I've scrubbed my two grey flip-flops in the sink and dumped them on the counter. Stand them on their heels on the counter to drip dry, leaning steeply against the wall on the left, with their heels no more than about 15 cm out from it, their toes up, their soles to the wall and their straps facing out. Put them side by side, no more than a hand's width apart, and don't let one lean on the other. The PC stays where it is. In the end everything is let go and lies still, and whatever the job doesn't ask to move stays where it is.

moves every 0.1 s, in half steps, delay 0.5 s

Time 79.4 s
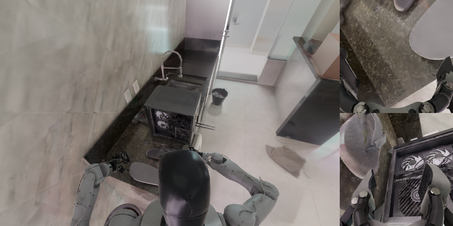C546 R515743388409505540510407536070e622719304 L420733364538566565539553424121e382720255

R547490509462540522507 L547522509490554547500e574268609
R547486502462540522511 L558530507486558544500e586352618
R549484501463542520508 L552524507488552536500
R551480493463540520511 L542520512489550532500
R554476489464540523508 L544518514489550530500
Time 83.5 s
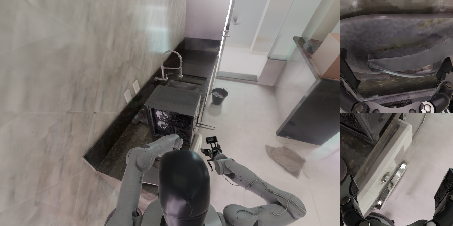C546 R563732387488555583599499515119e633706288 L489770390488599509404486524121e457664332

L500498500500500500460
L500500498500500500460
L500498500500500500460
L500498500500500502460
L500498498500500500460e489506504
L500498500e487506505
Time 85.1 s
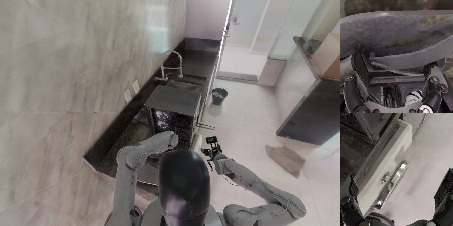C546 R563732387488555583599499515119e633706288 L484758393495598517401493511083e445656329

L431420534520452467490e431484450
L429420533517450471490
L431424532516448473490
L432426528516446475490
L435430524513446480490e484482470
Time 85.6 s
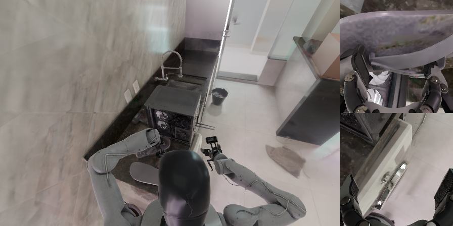C546 R563732387488555583599499515119e633706288 L466741402512591540407524474083e416651321

L435434524512444482490e501470476
L431438525513442489490
L428448521512442492490
L433458518512444494490
L433464516511442496490
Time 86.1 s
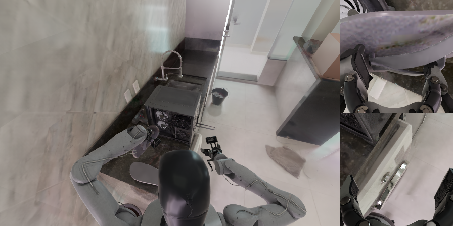C546 R563732387488555583599499515119e633706288 L448724409510581557438550440083e403650311

L429476515514442501490
L429484515515444505490
L428502510515444507490
L428512510515444507490
L424522510516446510490
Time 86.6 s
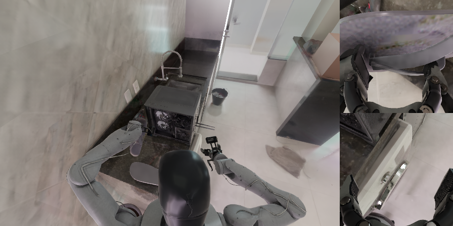C546 R563732387488555583599499515119e633706288 L431713414484576563482561423083e405645309

L422526511520448513490
L420534509522448513490
L420538509524448512490
L420538511526450510490
L417538512528450510490
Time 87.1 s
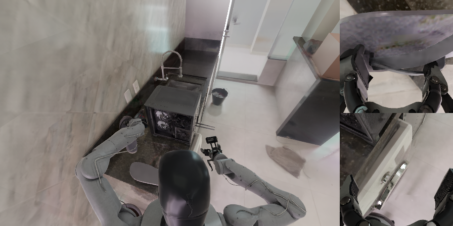C546 R563732387488555583599499515119e633706288 L411712416448565555520572433083e413646315

L434530510523462509490e536556539
L453524508515474505490e533544528
L474506508509488506490
L486502507503494503490
L495502505
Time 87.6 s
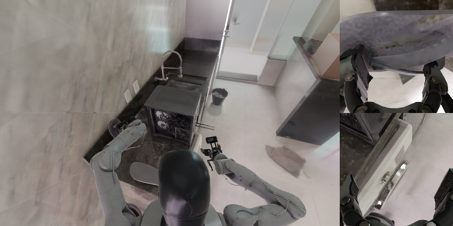C546 R563732387488555583599499515119e633706288 L390719418420548535538586467083e420657326

L499500504
hold
hold
L488506506
L474508508498500502490
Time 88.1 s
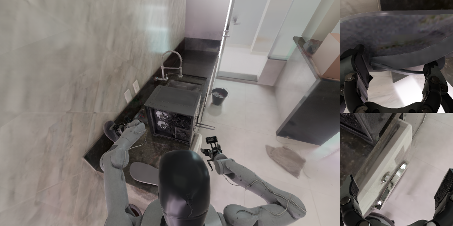C546 R563732387488555583599499515119e633706288 L382723419413542525539591483083e426665331

L465510509
L467510511497498503490
L475510509
L484510507
L493504505
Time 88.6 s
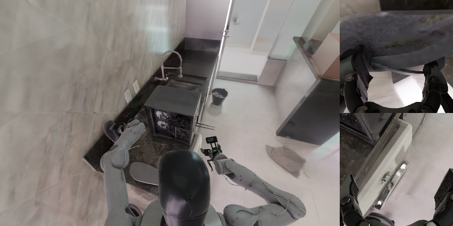C546 R563732387488555583599499515119e633706288 L381724420413542525539590482083e426667332

L497500503e506494499
Le506492499
hold
hold
hold
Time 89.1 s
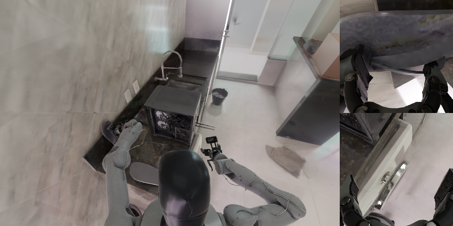C546 R563732387488555583599499515119e633706288 L375726422412542523538590481083e426672333

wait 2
L500506498500502500539
L502510498500502500539
L505520495500500498534
L510524494500500498516
L525510491
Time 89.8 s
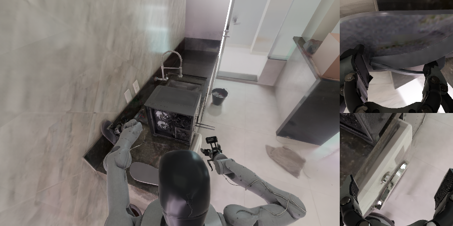C546 R563732387488555583599499515119e633706288 L375726422412542523538591481083e427672334

L540492488
L563470485498508500500e519442488
L578462483498516500500e517420477
L554470486498538500494
L527488490498556498494
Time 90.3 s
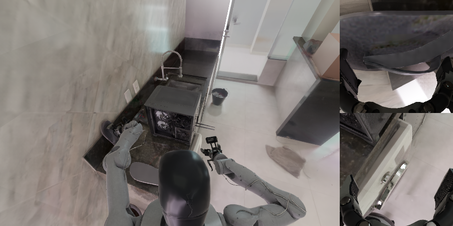C546 R563732387488555583599499515119e633706288 L376728421412541524538591482120e427670333

L503500484495560495489
L503500488495560495492
L502498490495558495489
L503500488495558493493
L506498483499560494489
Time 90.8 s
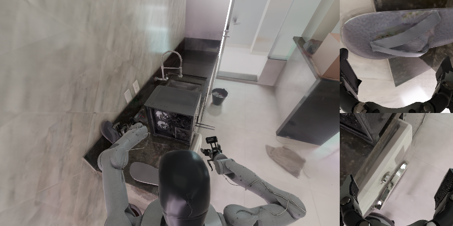C546 R563732387488555583599499515119e633706288 L389723419419542541534590474117e425656327

L505496477501558494492
L510500463501558496488
L512498456505558497492e427516414
L518506436509558496488e426526408
L523508425512556494491
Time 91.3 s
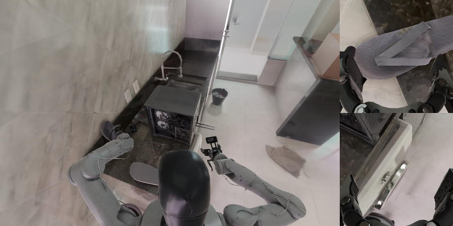C546 R563732387488555583599499515119e633706288 L392723418456547577517588456102e406644309

L527516408513556497487
L527518397517556498491
L528530385517556496488
L529532381517556496492e469538446
L525538381517554496489e472542459
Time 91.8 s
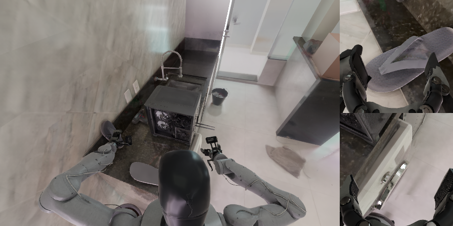C546 R563732387488555583599499515119e633706288 L398724408505543590494590458086e389646288

L522538384519554496492
L520542385517554498489
L521540390517554498492
L514530419513542497492e477564476
L508524444509530498495e482556478
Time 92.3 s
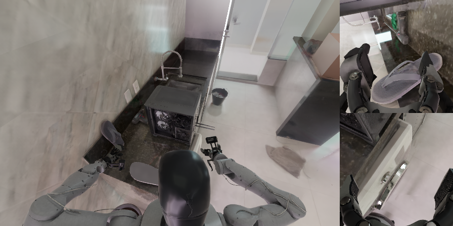C546 R563732387488555583599499515119e633706288 L408729380554528579478596481068e380654272

L503506476509514498500
L500500492504504499500
hold
Le497508493
Le497508493
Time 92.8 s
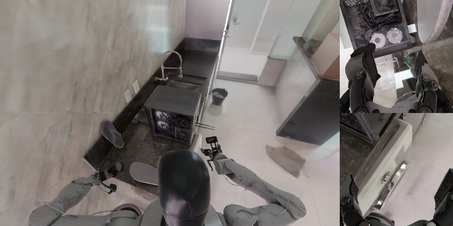C546 R563732387488555583599499515119e633706288 L415738354585517549478597505054e375667268

hold
hold
hold
hold
L500534500
